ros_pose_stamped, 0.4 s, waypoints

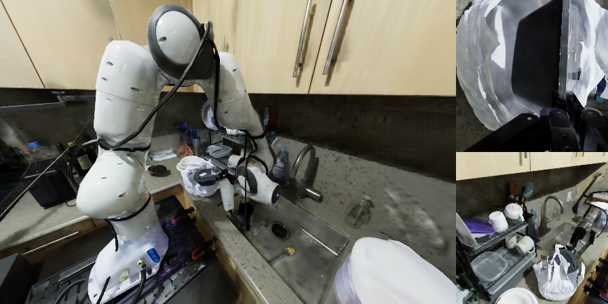R 58 -374 151, 95 1 -32, 32 0 95, 2. Camera -402 -12 579, 66 -62 -41, -68 -74 2
pose: {position: {x: 0.0581, y: -0.3739, z: 0.1515}, orientation: {x: 0.574, y: 0.576, z: 0.415, w: 0.408}}
gripper: {position: 0.0018}

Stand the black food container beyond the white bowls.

pose: {position: {x: 0.0681, y: -0.3658, z: 0.2541}, orientation: {x: 0.590, y: 0.595, z: 0.389, w: 0.383}}
gripper: {position: 0.0004}
